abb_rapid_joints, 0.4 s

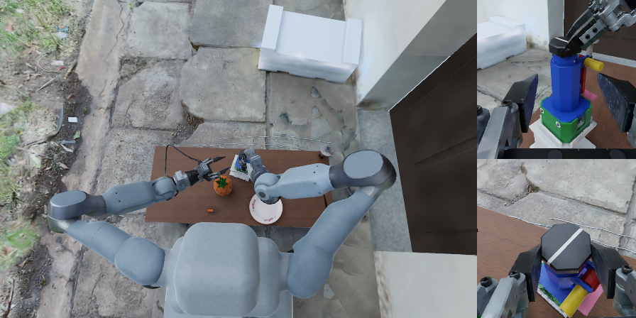R joints 53 58 -113 128 124 15 44, 461 -49 395, 64 28 -71, 40 -92 0, 44. L joints -10 -25 91 -111 -59 -29 1, 421 33 398, 48 -86 -18, -87 -49 0, 54. Camera 70 -38 1529, 31 1 -95, 3 -100 0
T_ROB_R: MoveAbsJ [52.7,57.9,-112.8,128.5,124.2,15.2,43.7], vmax, fine, tool0;
T_ROB_R: g_MoveTo 43.7;
T_ROB_L: MoveAbsJ [-9.7,-24.6,91.2,-111.2,-58.9,-29.4,0.7], vmax, fine, tool0;
T_ROB_L: g_MoveTo 54.4;

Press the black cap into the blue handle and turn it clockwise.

T_ROB_R: MoveAbsJ [52.0,58.6,-111.7,128.7,125.3,16.1,45.5], vmax, fine, tool0;
T_ROB_R: g_MoveTo 35.0;
T_ROB_L: g_MoveTo 54.7;
